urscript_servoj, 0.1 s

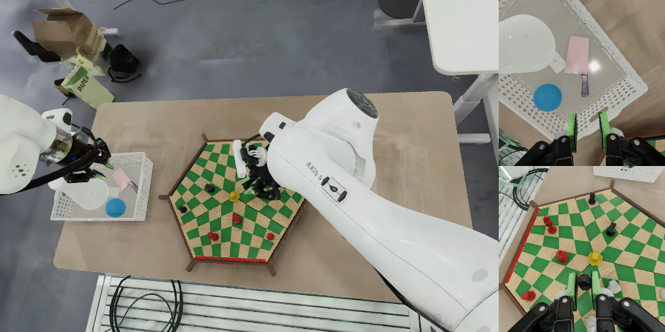R joints -42 17 69 -115 34 122 -102, 490 -50 171, -23 68 -70, 95 32 0, 15. L joints -12 -4 8 -120 1 117 -56, 531 372 155, 0 0 -100, 81 -59 0, 26. Camera 296 -200 853, 33 21 -92, 8 -98 -19
servoj([-0.7387, 0.2895, 1.2130, -2.0012, 0.5989, 2.1307, -1.7749]) # right
rq_move(208) # right
servoj([-0.2047, -0.0689, 0.1363, -2.0993, 0.0119, 2.0449, -0.9859]) # left
rq_move(175) # left

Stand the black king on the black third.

servoj([-0.4809, 0.4397, 1.0654, -1.8523, 0.4615, 2.2143, -1.6029]) # right
rq_move(255) # right
servoj([-0.2048, -0.0696, 0.1363, -2.1002, 0.0129, 2.0449, -0.9868]) # left
